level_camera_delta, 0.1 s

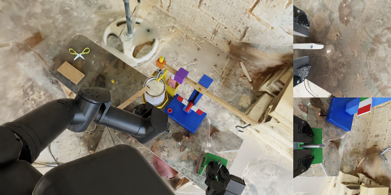R 293 853 21, 26 68 69, 93 2 -36, 12. L -77 975 268, -41 89 19, -43 -1 -90, 42. Camera 995, 0 93 36, 100 0 0

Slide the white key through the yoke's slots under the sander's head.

R500500500500500500488 L494496504497500494501
